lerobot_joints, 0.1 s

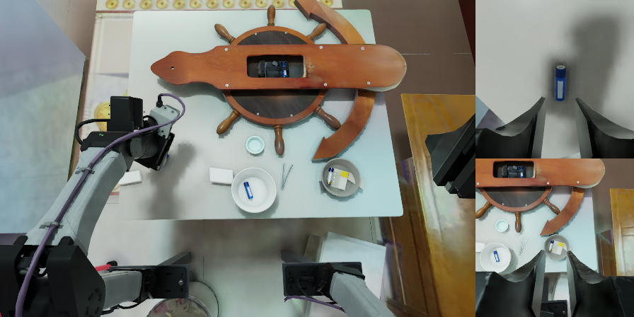R joints -14 78 130 -87 -8 -9, 246 -271 445, 82 -6 -57, -4 -100 5, 25. L joints -2 96 62 -38 9 26, 327 210 55, 29 -16 -94, -48 -88 1, 32. Camera 148 -1 768, 23 -1 -97, -1 -100 1
{"right_j1.pos": -13.6, "right_j2.pos": 78.2, "right_j3.pos": 129.8, "right_j4.pos": -86.6, "right_j5.pos": -7.5, "right_j6.pos": -8.7, "right_grip.pos": 28, "left_j1.pos": -1.9, "left_j2.pos": 96.4, "left_j3.pos": 61.9, "left_j4.pos": -38.1, "left_j5.pos": 8.8, "left_j6.pos": 25.5, "left_grip.pos": 37}

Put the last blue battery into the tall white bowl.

{"right_j1.pos": -13.6, "right_j2.pos": 78.2, "right_j3.pos": 129.8, "right_j4.pos": -86.6, "right_j5.pos": -7.5, "right_j6.pos": -8.7, "right_grip.pos": 27, "left_j1.pos": -2.1, "left_j2.pos": 97.9, "left_j3.pos": 60.9, "left_j4.pos": -36.3, "left_j5.pos": 8.7, "left_j6.pos": 25.2, "left_grip.pos": 37}
